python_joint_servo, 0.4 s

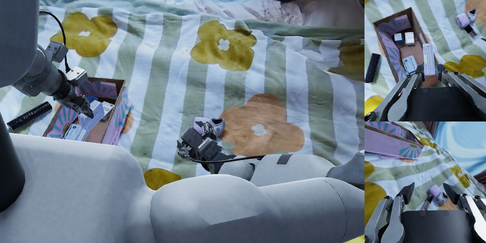R joints 2 30 -85 101 41 5 25, 527 -145 135, 77 45 -45, 64 -59 49, 76. L joints -55 -58 120 -105 -138 14 -17, 509 140 186, 30 -20 -93, -36 -93 9, 24. Camera -184 -224 1006, 65 9 -75, 14 -99 1
right.servo_j([0.031, 0.523, -1.481, 1.765, 0.707, 0.096, 0.437])
right.gripper.move(0.076)
left.servo_j([-0.959, -1.007, 2.087, -1.825, -2.409, 0.248, -0.299])
left.gripper.move(0.024)

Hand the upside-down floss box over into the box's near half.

right.servo_j([-0.048, 0.496, -1.408, 1.780, 0.965, 0.142, 0.442])
left.servo_j([-0.884, -1.013, 2.092, -1.843, -2.430, 0.152, -0.401])
left.gripper.move(0.011)
